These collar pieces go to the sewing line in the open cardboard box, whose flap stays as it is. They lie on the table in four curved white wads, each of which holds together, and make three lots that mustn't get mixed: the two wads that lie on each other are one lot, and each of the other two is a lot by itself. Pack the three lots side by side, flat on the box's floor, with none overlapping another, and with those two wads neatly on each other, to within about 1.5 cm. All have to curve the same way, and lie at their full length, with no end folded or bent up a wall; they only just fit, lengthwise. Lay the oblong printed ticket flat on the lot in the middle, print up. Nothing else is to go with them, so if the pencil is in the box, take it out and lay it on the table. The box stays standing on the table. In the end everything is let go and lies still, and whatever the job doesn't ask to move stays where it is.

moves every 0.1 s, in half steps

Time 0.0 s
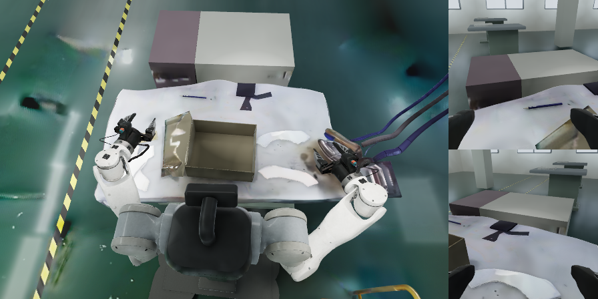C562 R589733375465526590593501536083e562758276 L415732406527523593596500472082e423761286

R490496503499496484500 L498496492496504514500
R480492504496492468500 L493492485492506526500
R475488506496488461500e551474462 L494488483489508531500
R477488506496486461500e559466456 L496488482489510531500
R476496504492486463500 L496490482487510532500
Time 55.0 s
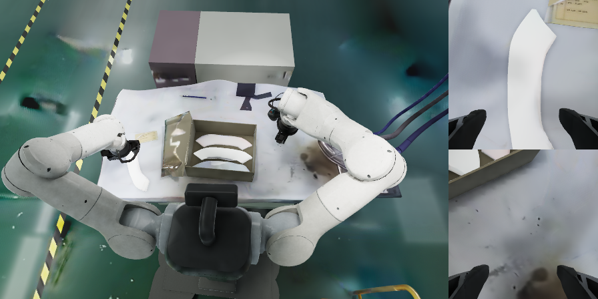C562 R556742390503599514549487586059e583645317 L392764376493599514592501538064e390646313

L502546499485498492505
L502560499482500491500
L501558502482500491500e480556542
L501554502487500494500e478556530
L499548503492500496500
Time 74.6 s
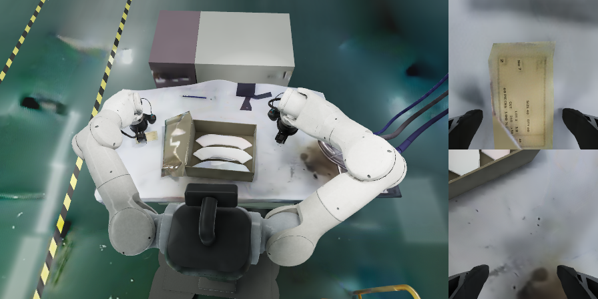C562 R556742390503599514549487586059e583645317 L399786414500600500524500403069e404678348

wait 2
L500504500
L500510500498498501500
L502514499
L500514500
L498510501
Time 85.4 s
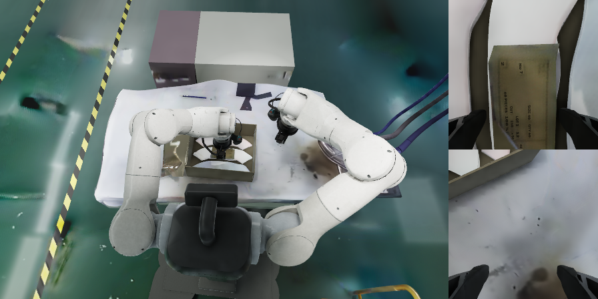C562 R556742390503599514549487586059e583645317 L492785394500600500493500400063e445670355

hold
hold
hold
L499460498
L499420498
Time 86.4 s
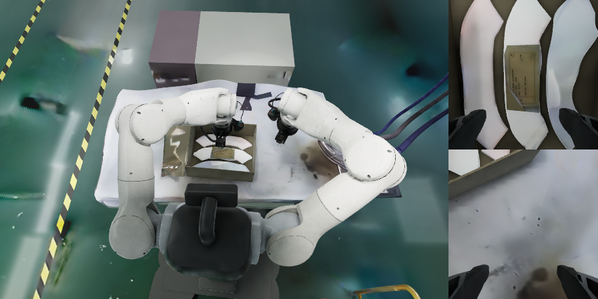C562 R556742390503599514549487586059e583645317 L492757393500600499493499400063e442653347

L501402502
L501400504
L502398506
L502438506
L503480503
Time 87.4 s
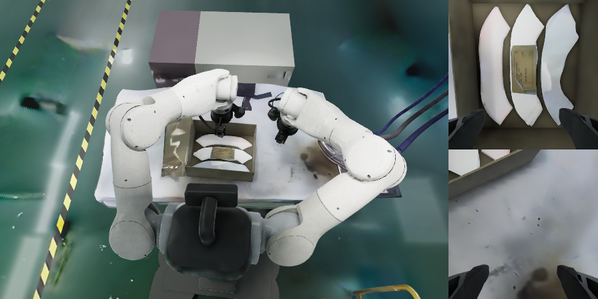C562 R556742390503599514549487586059e583645317 L492735394500600500493500400063e441643339

hold
hold
hold
hold
hold
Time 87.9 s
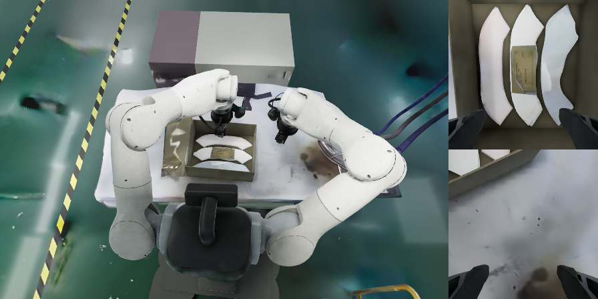C562 R556742390503599514549487586059e583645317 L492735394500600500493500400063e441643339

hold
hold
hold
hold
hold
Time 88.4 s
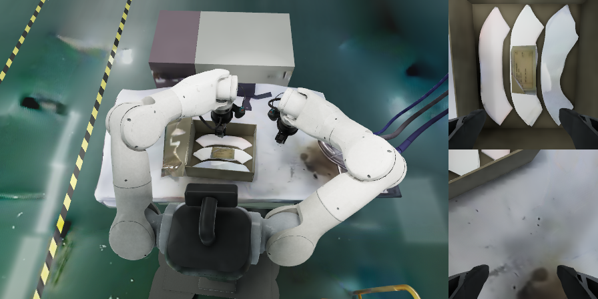C562 R556742390503599514549487586059e583645317 L492735394500600500493500400063e441643339

done
